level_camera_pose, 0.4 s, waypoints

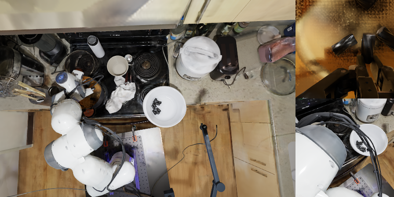R -456 1216 217, 0 100 -1, -88 0 -48, 16. Camera 1250, 0 99 12, 100 0 0
R386804304500600499412500452016

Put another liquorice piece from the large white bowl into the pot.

R386806306500600501413500451016
